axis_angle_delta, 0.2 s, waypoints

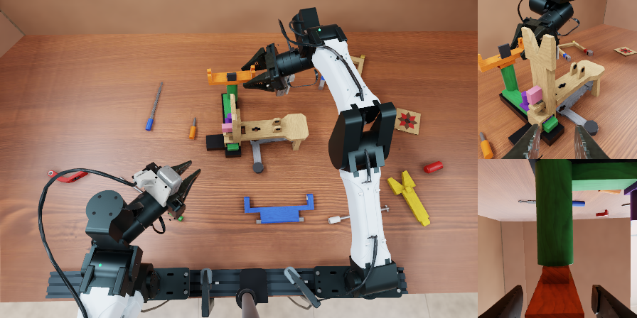R 503 4 126, -9 92 -38, -100 -7 5, 49. L 232 127 199, 71 -68 -20, -69 -72 -2, 25. Camera 62 30 787, 31 0 -95, -1 -100 0

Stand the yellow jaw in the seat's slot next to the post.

right position: 0.2 0.0 0.2; rotation: 0.44 -0.90 0.08 1.4; gripper: 5.0
left position: 0.0 0.0 0.0; rotation: 0.22 0.89 0.40 0.1; gripper: 2.6
